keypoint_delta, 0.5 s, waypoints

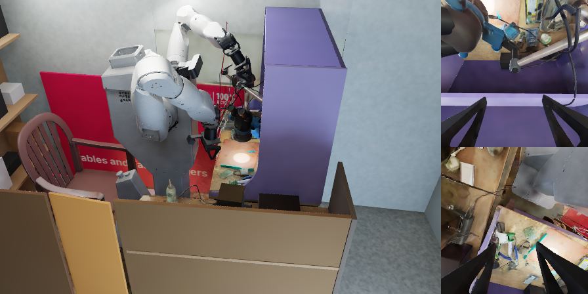R -48 1023 1441, -4 100 -2, -30 0 95, 62. L 147 810 1808, 54 84 -7, 10 2 99, 89. Camera 1219, 0 56 83, 100 0 0

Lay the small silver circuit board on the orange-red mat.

R652533530607479546561493522
